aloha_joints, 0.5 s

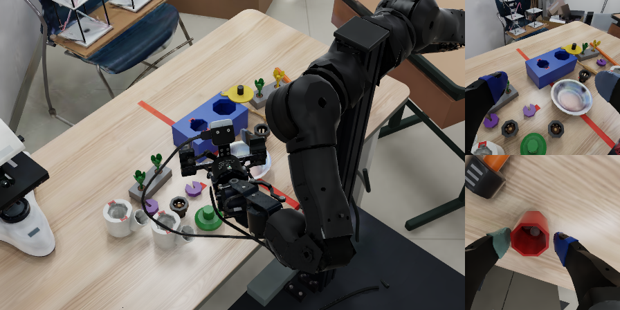R joints -11 59 -19 76 45 21 -33, 180 -337 38, 15 7 -99, 42 -91 0, 49. L joints 43 -33 -9 120 -22 -25 -10, 215 128 239, 79 -59 -20, -59 -80 2, 100. Camera -372 735 1126, 45 -50 -74, -74 -67 0
[0.746, -0.572, -0.158, 2.087, -0.376, -0.441, -0.167, 1.00, -0.195, 1.035, -0.324, 1.319, 0.791, 0.368, -0.577, 0.49]

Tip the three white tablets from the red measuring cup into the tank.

[0.746, -0.572, -0.158, 2.087, -0.376, -0.441, -0.167, 1.00, -0.397, 1.224, -0.190, 1.528, 0.970, 0.296, -0.612, 0.50]
